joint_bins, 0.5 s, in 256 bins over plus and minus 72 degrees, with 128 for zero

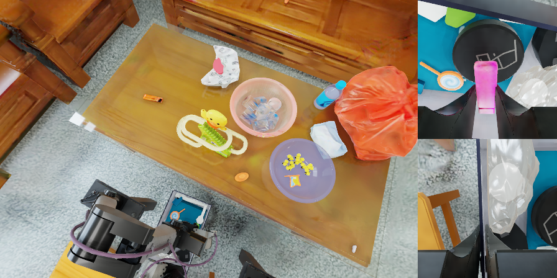R joints 115 128 39 37 13 16, -125 34 98, -4 63 -77, 100 6 0, 4. L joints -86 119 39 -1 3 -15, 0 57 101, -5 -16 -99, -94 -32 9, 21. Camera 151 -3 986, 29 14 -95, 44 -90 0

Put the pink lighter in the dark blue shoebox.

128 128 128 128 128 128 0 128 127 128 128 127 128 0
